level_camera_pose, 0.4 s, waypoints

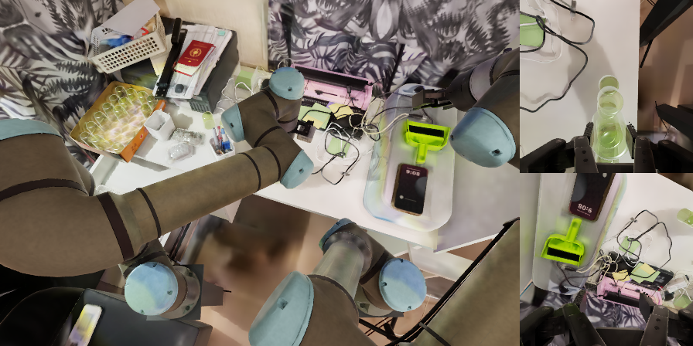R 388 506 418, 0 88 47, -100 2 -3, 67. L 48 747 428, 0 100 0, -33 0 -95, 42. Camera 937, -2 90 44, 100 2 0
R597626354500588547400502497067 L512687357500600500467500405042

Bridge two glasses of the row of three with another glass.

L512689357499600500467500405067
